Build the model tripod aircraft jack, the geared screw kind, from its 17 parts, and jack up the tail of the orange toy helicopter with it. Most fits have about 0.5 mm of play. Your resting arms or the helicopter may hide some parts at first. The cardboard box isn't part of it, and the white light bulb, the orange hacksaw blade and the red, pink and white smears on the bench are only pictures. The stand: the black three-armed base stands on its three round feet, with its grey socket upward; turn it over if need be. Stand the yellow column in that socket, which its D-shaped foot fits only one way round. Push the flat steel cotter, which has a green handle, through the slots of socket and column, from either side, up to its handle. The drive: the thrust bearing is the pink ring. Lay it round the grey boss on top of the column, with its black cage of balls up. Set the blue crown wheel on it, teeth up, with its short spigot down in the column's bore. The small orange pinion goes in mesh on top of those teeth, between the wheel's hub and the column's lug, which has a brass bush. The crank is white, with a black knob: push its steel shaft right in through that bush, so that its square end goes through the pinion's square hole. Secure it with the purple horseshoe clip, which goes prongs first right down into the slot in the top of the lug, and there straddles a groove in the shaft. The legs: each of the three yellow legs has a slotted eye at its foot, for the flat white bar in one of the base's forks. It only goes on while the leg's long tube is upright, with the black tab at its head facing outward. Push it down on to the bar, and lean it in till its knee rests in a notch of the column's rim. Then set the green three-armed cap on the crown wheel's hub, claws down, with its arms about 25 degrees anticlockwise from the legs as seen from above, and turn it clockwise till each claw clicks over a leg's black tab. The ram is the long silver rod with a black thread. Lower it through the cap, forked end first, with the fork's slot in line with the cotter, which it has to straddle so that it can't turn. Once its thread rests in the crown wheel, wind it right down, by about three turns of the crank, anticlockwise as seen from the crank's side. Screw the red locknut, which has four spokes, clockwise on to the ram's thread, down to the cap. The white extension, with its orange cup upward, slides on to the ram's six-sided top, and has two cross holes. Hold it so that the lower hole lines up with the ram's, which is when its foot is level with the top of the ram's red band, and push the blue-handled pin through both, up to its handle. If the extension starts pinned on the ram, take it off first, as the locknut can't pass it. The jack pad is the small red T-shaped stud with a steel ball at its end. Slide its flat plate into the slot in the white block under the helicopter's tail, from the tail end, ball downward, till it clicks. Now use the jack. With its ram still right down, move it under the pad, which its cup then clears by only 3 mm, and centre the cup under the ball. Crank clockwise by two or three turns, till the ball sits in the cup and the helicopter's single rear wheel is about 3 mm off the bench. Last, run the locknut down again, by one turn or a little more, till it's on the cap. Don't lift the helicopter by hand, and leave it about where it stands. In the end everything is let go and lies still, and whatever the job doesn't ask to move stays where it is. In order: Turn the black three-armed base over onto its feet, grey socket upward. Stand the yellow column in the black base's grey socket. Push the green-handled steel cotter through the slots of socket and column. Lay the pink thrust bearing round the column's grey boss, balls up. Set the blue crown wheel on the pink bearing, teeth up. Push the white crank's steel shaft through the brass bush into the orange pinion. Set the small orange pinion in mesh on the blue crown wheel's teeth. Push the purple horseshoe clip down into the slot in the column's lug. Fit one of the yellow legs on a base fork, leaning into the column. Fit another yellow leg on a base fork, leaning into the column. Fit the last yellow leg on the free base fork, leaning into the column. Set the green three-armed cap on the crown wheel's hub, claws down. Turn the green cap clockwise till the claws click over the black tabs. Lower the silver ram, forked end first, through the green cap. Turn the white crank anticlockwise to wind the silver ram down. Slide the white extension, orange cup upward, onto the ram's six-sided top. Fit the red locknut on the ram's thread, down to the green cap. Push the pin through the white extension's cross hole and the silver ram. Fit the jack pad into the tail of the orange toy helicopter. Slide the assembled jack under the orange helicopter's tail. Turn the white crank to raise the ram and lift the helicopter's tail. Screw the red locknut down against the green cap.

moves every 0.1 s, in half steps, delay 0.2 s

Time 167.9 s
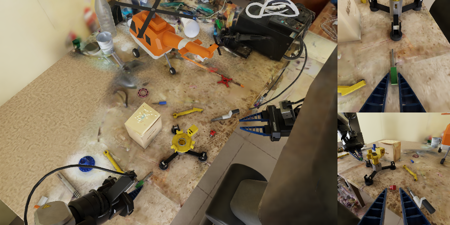C561 R560661326404526509509500600024e640585288 L474683282556567548566499425016e477589227

L497496508
L497498508
L495498507
L497496508
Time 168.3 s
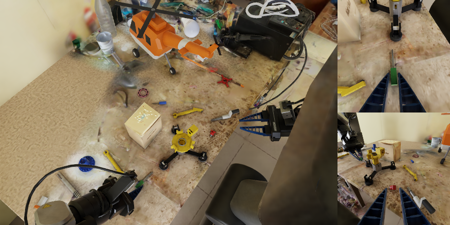C561 R560661326404526509509500600024e640585288 L474683282556567548566499425016e477589227

L497496508
L497496508
L495498507
L495498507
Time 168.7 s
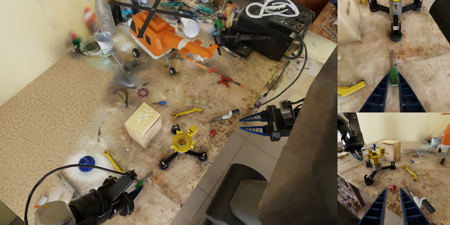C561 R560661326404526509509500600024e640585288 L475683282557567548566499425016e477589228

L494496505
L495492507
L495494507501500501484
L494496505501498501484
